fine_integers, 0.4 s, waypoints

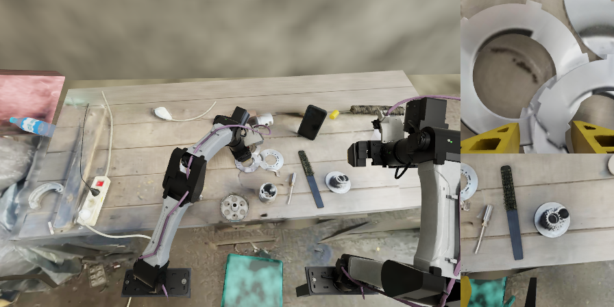R 270 -332 312, 46 0 -89, 0 -100 0, 94. L 471 -1 19, 15 -31 -94, -92 -40 -2, 33. Camera -83 47 898, 53 1 -85, -1 -100 -1
26977,-33228,31178,-30534,26,-7381,9432,47063,-106,1865,24454,-16109,4487,3299

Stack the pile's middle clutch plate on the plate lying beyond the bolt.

26990,-33224,31195,-30530,18,-7397,9440,46743,-189,1479,24411,-16126,4197,0
